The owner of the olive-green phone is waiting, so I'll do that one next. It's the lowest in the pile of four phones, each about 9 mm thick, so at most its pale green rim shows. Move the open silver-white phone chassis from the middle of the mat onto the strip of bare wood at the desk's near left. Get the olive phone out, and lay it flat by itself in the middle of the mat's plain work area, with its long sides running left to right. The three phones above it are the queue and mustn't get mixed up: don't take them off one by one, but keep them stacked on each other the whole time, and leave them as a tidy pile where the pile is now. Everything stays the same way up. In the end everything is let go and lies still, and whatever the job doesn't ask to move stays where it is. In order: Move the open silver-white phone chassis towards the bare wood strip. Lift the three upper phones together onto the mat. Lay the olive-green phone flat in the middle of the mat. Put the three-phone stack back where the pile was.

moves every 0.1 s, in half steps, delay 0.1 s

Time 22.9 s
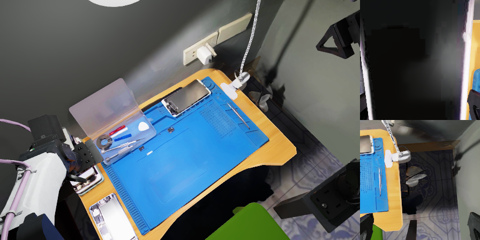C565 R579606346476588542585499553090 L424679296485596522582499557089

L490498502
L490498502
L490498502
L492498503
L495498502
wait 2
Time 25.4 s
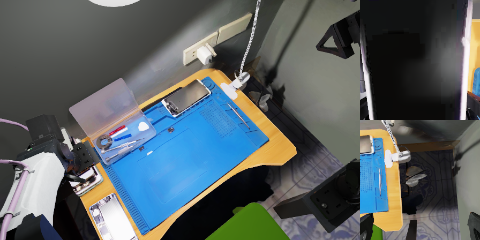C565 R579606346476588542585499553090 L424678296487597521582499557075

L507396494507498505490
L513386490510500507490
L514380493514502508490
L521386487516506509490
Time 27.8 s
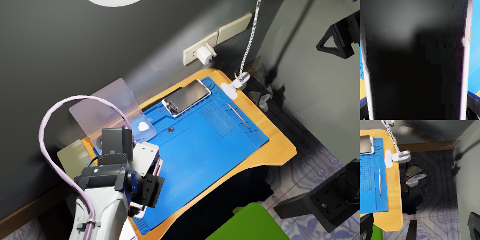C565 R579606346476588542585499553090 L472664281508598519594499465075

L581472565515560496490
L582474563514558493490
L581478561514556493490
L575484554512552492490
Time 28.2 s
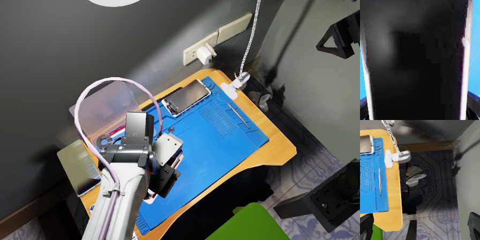C565 R579606346476588542585499553090 L482666289513598516581499441075

L571490548512548492490
L561496541510540491490
L554502536512532492490
L544504534513524490490
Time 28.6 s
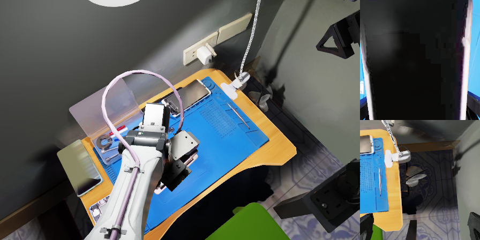C565 R579606346476588542585499553090 L490671294517598512567497426075

L537502535515518489490
L532494533515514489490
L529492530515510489490
L529490523513508490490
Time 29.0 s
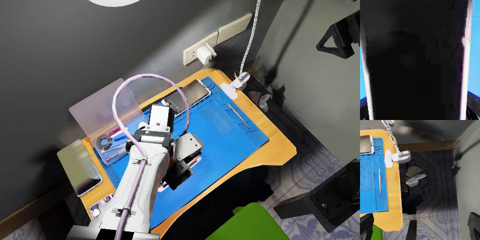C565 R579606346476588542585499553090 L492676295518598511562498422075

L527492518513508490490
L527492514510506491490
L526494511508506491490
L527492514508506491490
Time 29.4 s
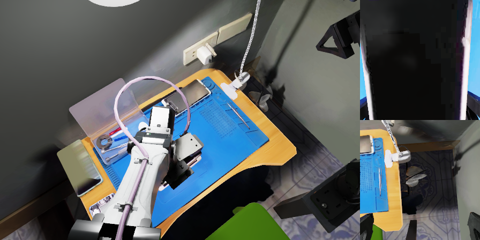C565 R579606346476588542585499553090 L492679296518598512562499421075

L526492515508506491490
L526494515508506491490
L526496515508506491490
L526496515508506491490
L526496515508506491490
L526496515508506491490
L526496515508506491490
L524496515508506491490
L524496515508506491490
L524496515508506491490
L524496515508506491490
L524496515508506491490
L524496515508506491490
L524496515508506491490
L524496515508506491490
L524496515508506491490
L524496515508506491490
L524496515508506491490
L524496515508506491490
L524496515508506491490
L524496515508506491490
L524496515508506491490
L525492517511506489490
L525488517511506489490
L524478519512504488490
L524468519514504487490
L521454518515500485490
L517440516515498485490
L512428514516490483490
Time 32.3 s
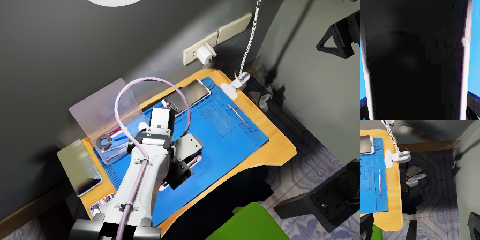C565 R579606346476588542585499553090 L493679297519597513562499421075

L501416509516480487490
L485410500514468493490
L477408497512460497490
L469416496510450498490
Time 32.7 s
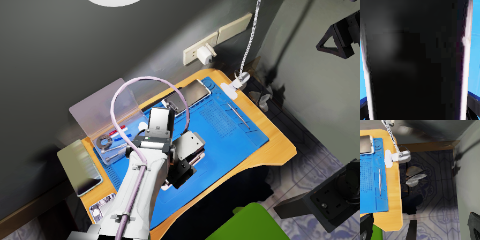C565 R579606346476588542585499553090 L494675297523596518566498425075

L460426492507444499490
L453436489506438501490
L449440491507436503490
L449442493509434504490
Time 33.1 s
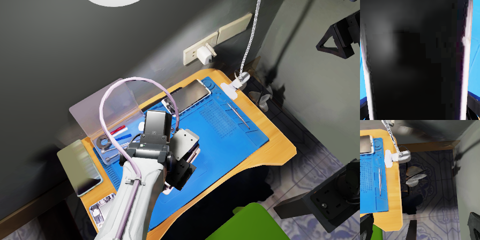C565 R579606346476588542585499553090 L492670294521595522581496441075

L450442496512434503490
L448446495512434503490
L446448494511432505490
L444450494513432505490
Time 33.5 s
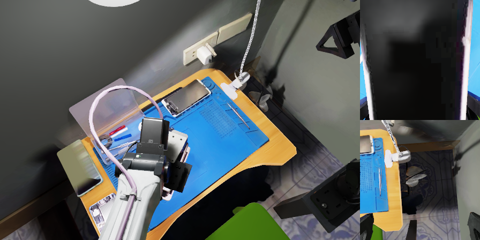C565 R579606346476588542585499553090 L488669291514596526594495465075

L444452494513432505490
L442454493513432505490
L442454493513432505490
L442454493512432507490
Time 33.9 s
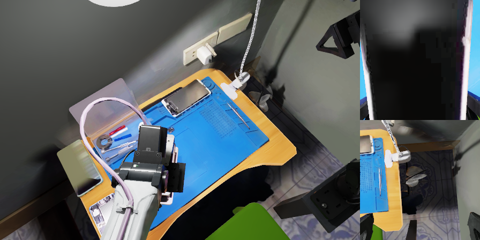C565 R579606346476588542585499553090 L484669288507596527600495492075

L443456491512432507490
L441456490511432509490
L439460485511430509490
L438466482511432509490
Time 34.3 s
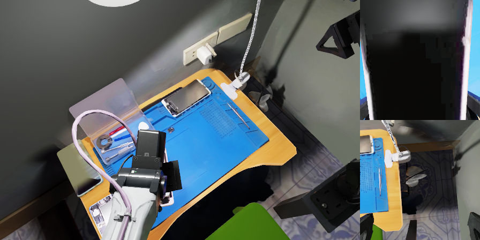C565 R579606346476588542585499553090 L480669285500596528598495519075

L439472480509436510490
L442482484511442511490
L445488487511446511490
L449498491510456513490
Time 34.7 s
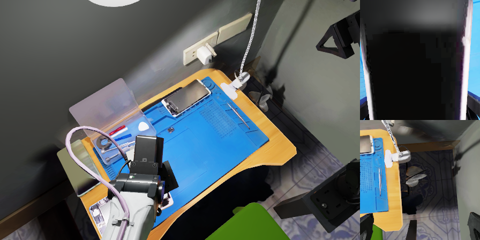C565 R579606346476588542585499553090 L476671282493596525590495542075

L453500497510464513490
L457496503512472514490
L461498505509478515490
L463500506507480514490
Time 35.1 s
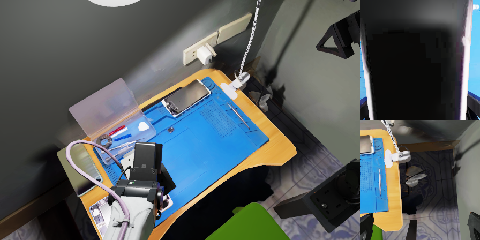C565 R579606346476588542585499553090 L474675280490596526585494553075

L463498506507482514490
L464494504507484514490
L464494502504486515490
L464494504504488515490
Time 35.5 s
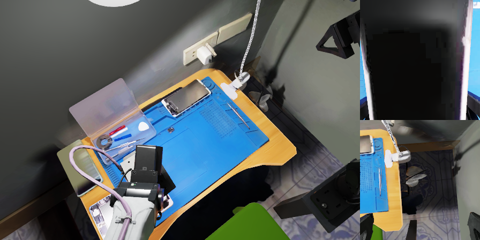C565 R579606346476588542585499553090 L474678280490596526583494555075

L464492504504488515490
L464494504504488515490
L464496504504488515490
L464496502504488515490
L464496504504488515490
L464496504504488515490
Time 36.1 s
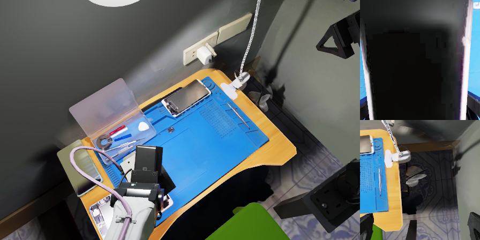C565 R579606346476588542585499553090 L474678280490596526583494556075

L464496502504488515490
L464496502504488515490
L464496502504488515490
L464496502504490515490
L464496502504490515490
L464496502504490515490
L464496502504490515490
L466496503504490515490
L466496503504490515490
L464496502504490515490
L464496502504490515490
L464496502504490515490
L464496502504490515490
L466496503504490515490
L464492502504490515490
L465488500503490514490
L467474497501490513490
L466462494501490513490
L468452488499490513490
L468442484497490512490
L470446483495492511490
L472452490500492511490
L472466499502492510490
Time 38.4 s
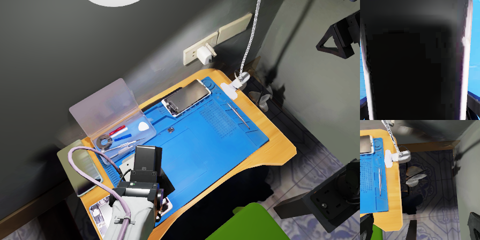C565 R579606346476588542585499553090 L474678277489597522582497557075

L473476502504492510490
L473480502504492510490
L473486502504492510490
L474492500504492510490
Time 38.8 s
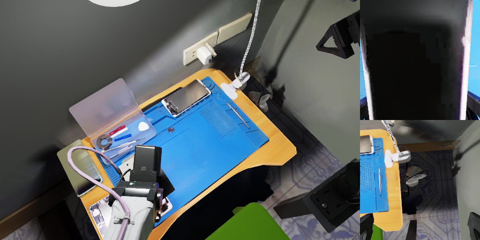C565 R579606346476588542585499553090 L474678278490597522582496557075

L473498497502492510490
L473500497502492512490
L475498498502492512490
L475502498502492512490
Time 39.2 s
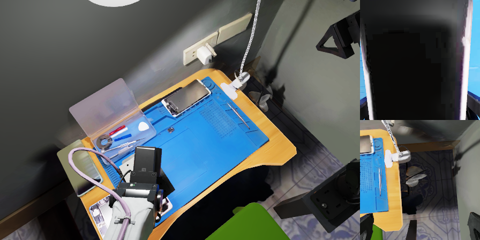C565 R579606346476588542585499553090 L474679278490597522582496557075

L473502497502492512490
L473502497502492512490
L475502498502492512490
L473502497502492512490
L473502497502492512490
L474502500502492512490
L473502497502492512490
L473502497502492512490
L475502498502492512490
L473502497502492512490
L473502497502492512490
L473502497502492512490
L473502497502492512490
L475502498502492512490
L473502497502492510490
L473502497502492510490
L475502498502492512490
L475502498502492512516
L475500498502492510516
L476496494502492512512
L468494488499490513500
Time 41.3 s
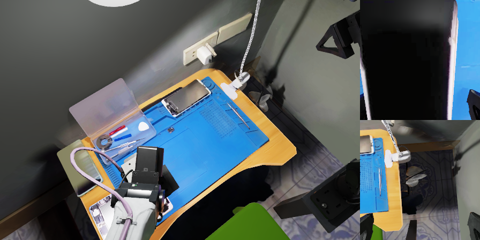C565 R579606346476588542585499553090 L475678279491597524583494556089

L471474487499490513500
L471458487498490514500
L463432491498492514500
L456408492498492514500
L430404496499492513500
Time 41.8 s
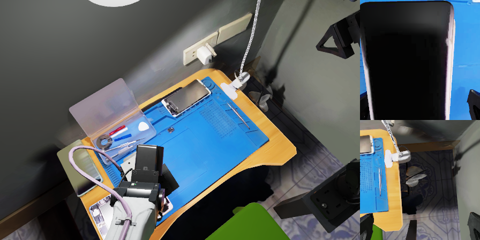C565 R579606346476588542585499553090 L475675280491596525582494556089

L408416491496492514500
L421448477492494514500
L423464476490498513500
L419468481491502511500
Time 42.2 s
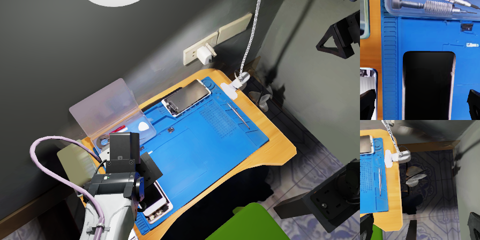C565 R579606346476588542585499553090 L465666283488595528580493559089

L411464490495502511500
L400468501497500512500
L405480503495502511500
L413488504495502511500
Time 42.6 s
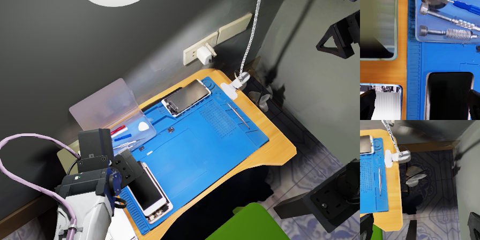C565 R579606346476588542585499553090 L452663285486594529580494559089

L411492510497502512500
L410490516500502511500
L412490523502502512500
L415494525502502512500
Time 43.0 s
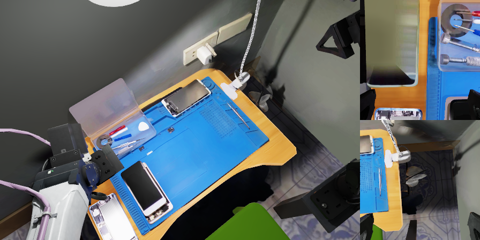C565 R579606346476588542585499553090 L440664289484594531581494559089

L425498522500502511500
L434498517499502508500
L446496510497500507500
L456496505495498507500
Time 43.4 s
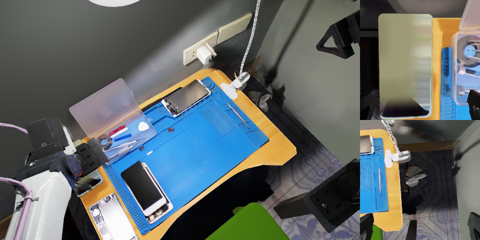C565 R579606346476588542585499553090 L430666294483593533582494557089

L464496504493498506500
L467498501494498504500
L468500497492496503500
L468498493492494503500
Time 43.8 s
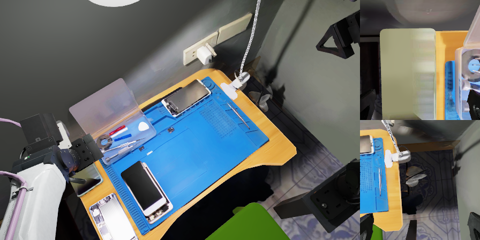C565 R579606346476588542585499553090 L427667298484593534583494556089

L473496493491494505500
L476498490491496505500
L477500488490496504500
L477500488490494504500
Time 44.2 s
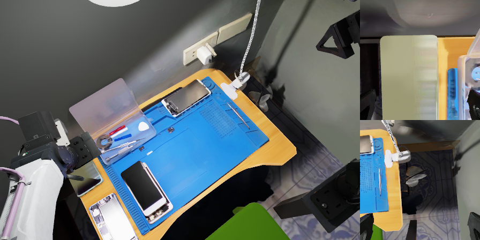C565 R579606346476588542585499553090 L425669299484593534583494556089

L478496484490494504500
L483492480492494503500
L483490478492494503500
L483490478492494503500
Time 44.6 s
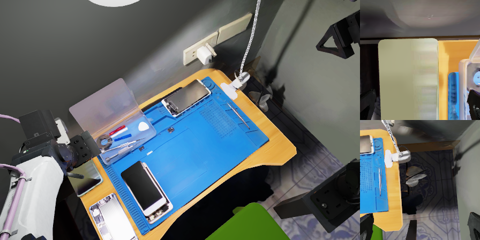C565 R579606346476588542585499553090 L425670301484593534583494555089

L483490478491494505500
L483490478491494505500
L483490478491494505500
L483490478491494505500
L483490478491494505500
L484490480492494503500
L487490484494496504500
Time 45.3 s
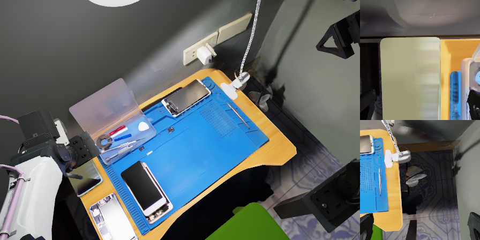C565 R579606346476588542585499553090 L424670300484593532583495556089

L491490490497498503500
L495492491
L496492494
L496490494
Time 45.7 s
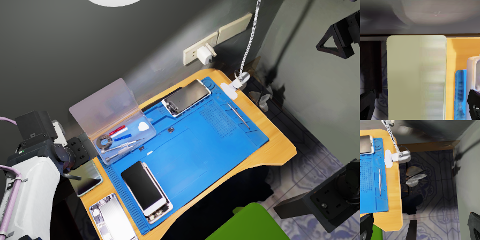C565 R579606346476588542585499553090 L423670298483594530582496557089

L495490496
L495490496
L495490496
L495490496
L495490496
L497490497
L496490498
L496490498
L496490500
L497490501
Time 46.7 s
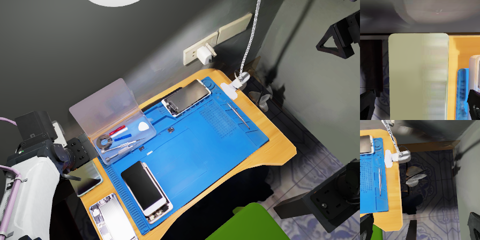C565 R579606346476588542585499553090 L423670298483594530582497557089

L498494499
L498498499499498502500
L499508497496498500500
L501520494494498499500
L503530493493498497500
L506538492491500496500
L506540492489500495500
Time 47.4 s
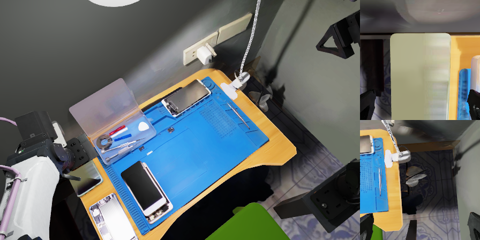C565 R579606346476588542585499553090 L423670297483594528582498557089

L506536492491500496500
L505532493491500496500
L505530493493500497500
L505530493493500497500
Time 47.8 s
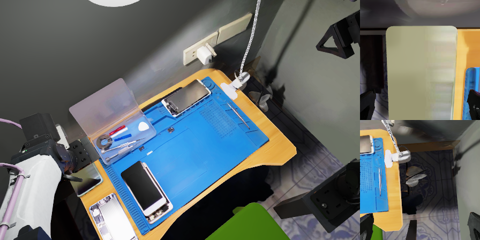C565 R579606346476588542585499553090 L423674297484595525582498557089

L505528493493500497500
L505528493493500497500
L505524493494500498500
L504520495
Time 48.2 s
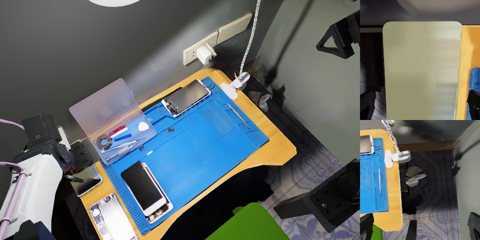C565 R579606346476588542585499553090 L424676296485596524582498557089

L504516495
L503516497
L503516497
L503516497
L503516497
L503516497
L503514497
L501508498
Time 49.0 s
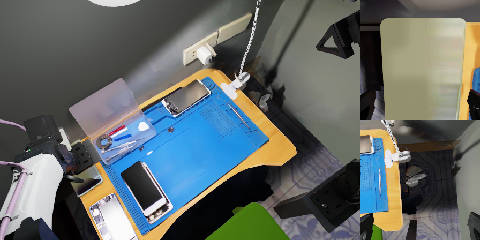C565 R579606346476588542585499553090 L424678296486596522582499557089

hold
hold
hold
L501504498498500499475
L503506499498500499475
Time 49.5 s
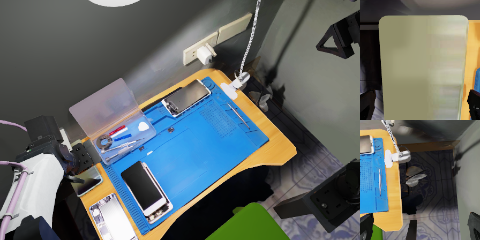C565 R579606346476588542585499553090 L424678296486597522582499557084

L501506498498500499486
L501504498498498499492
L501502498498500499492
L501500498498500499492
L503486499
L503472499
L507448494
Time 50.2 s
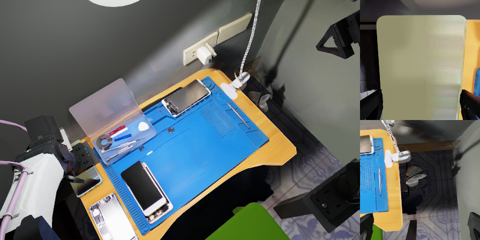C565 R579606346476588542585499553090 L424678295486597521582499557073

L509426493502502501490
L522406485506508502490
L532388477507512505490
L548390468511522505490
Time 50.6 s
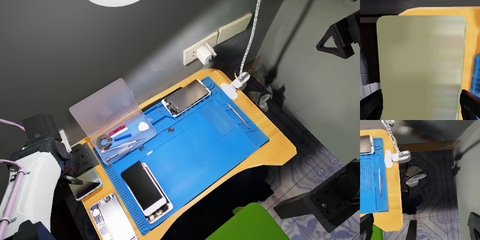C565 R579606346476588542585499553090 L425674293488598518582500557073

L567410459507528503490
L564446458502526501490
L569464460501530498490
L575468462503536499490
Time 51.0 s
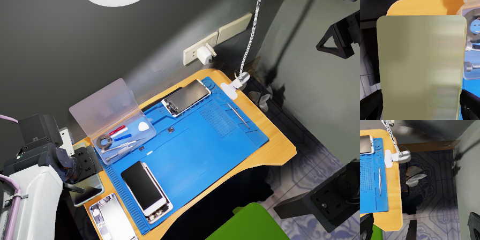C565 R579606346476588542585499553090 L433663287488597521588501547073

L571466465505534498490
L580462475507540499490
L583462483509546499490
L591472491507550499490
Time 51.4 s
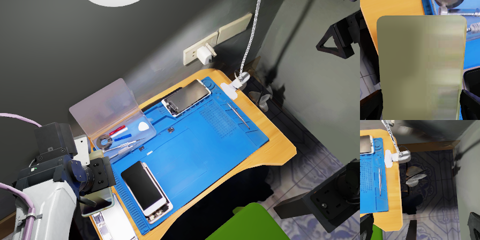C565 R579606346476588542585499553090 L443661282492597521595501532073

L592476498508554497490
L588480507508554497490
L586480513508554497490
L585480515508554497490
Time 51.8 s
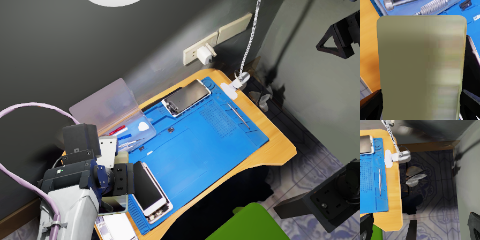C565 R579606346476588542585499553090 L456660282497597523600501506073

L585480515506554496490
L584480516507554494490
L584480518507554494490
L584482527507554494490
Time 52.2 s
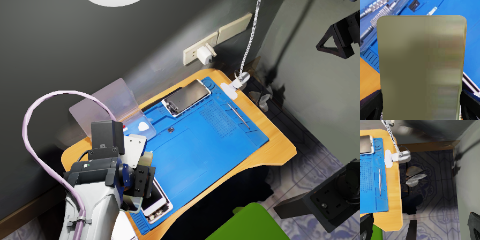C565 R579606346476588542585499553090 L467660284504597522598501479073

L586488532507554494490
L588492538505554493490
L589494540505554493490
L590494545505554493490
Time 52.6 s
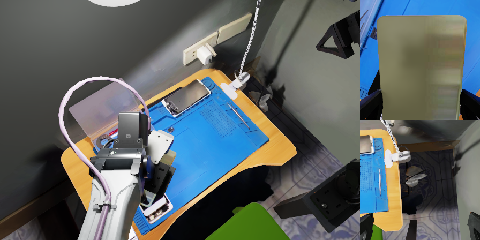C565 R579606346476588542585499553090 L479661288509597521589501454073

L586494543505552493490
L565492530503540493490
L555494524503534493490
L549496519503530493490
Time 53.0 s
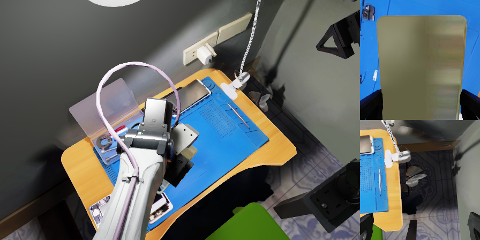C565 R579606346476588542585499553090 L490663295514597518576501435073

L548498520503528493490
L546496515501524492490
L540496513502520490490
L533494510502516490490
